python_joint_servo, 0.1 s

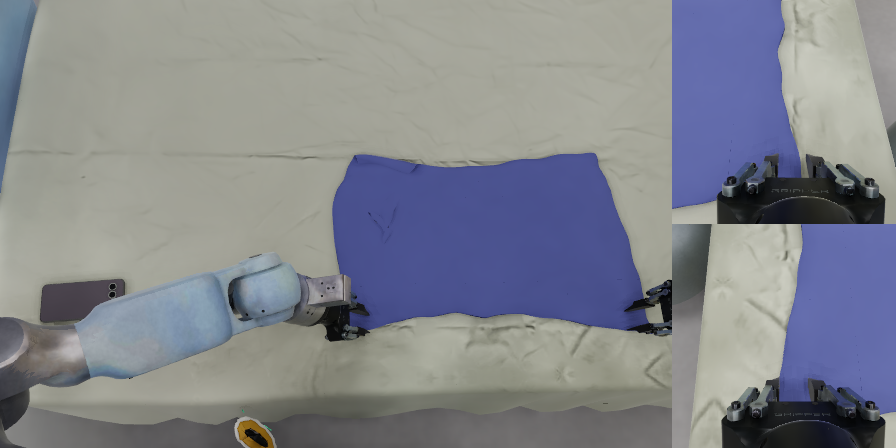R joints -35 23 -3 59 1 22 -78, 384 -541 19, 2 34 -94, 100 -2 1, 31. L joints -4 -57 66 -94 -39 36 28, 393 -69 18, -1 -51 -86, -100 2 0, 30. Camera 169 -9 1122, 35 -1 -94, -3 -100 0
right.servo_j([-0.606, 0.398, -0.049, 1.023, 0.021, 0.380, -1.362])
right.gripper.move(0.031)
left.servo_j([-0.075, -0.997, 1.149, -1.646, -0.677, 0.635, 0.488])
left.gripper.move(0.030)

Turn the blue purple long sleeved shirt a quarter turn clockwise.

right.servo_j([-0.609, 0.400, -0.052, 1.021, 0.021, 0.378, -1.365])
right.gripper.move(0.000)
left.servo_j([-0.070, -0.999, 1.156, -1.651, -0.677, 0.643, 0.477])
left.gripper.move(0.000)
